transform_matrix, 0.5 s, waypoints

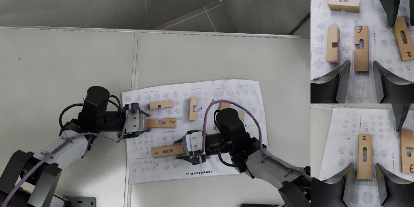R 180 -25 28, -17 92 -35, 98 18 0, 39. L 256 72 32, 7 -92 -39, -100 -7 -2, 40. Camera 146 42 1028, 17 1 -99, 4 -100 0
right matrix: -0.068 0.983 -0.171 0.180 0.343 0.184 0.921 -0.025 0.937 0.004 -0.350 0.028; gripper: 0.039
left matrix: 0.005 -0.997 0.071 0.256 -0.388 -0.067 -0.919 0.072 0.922 -0.023 -0.387 0.032; gripper: 0.040

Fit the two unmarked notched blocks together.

right matrix: -0.140 0.986 -0.086 0.193 0.299 0.125 0.946 -0.023 0.944 0.107 -0.313 0.071; gripper: 0.041
left matrix: -0.080 -0.988 0.134 0.274 -0.359 -0.097 -0.928 0.069 0.930 -0.123 -0.347 0.072
